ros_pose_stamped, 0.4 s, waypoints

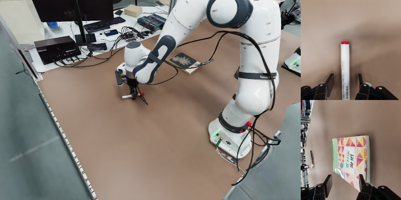R 349 -822 109, 29 77 -57, -20 -53 -82, 53. L 500 759 12, 0 1 -100, 92 -39 0, 46. Camera -56 1151 773, 46 -46 -76, -63 -77 8
right_pose: {position: {x: 0.3491, y: -0.8223, z: 0.1093}, orientation: {x: -0.871, y: 0.157, z: -0.082, w: 0.459}}
right_gripper: {position: 0.0526}
left_pose: {position: {x: 0.4996, y: 0.7586, z: 0.0117}, orientation: {x: -0.835, y: -0.551, z: -0.002, w: 0.003}}
left_gripper: {position: 0.0458}

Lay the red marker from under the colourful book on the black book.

right_pose: {position: {x: 0.3482, y: -0.8211, z: 0.1380}, orientation: {x: -0.873, y: 0.157, z: -0.082, w: 0.454}}
right_gripper: {position: 0.0876}
left_pose: {position: {x: 0.5005, y: 0.7575, z: 0.0121}, orientation: {x: -0.835, y: -0.551, z: 0.000, w: -0.002}}
left_gripper: {position: 0.0055}
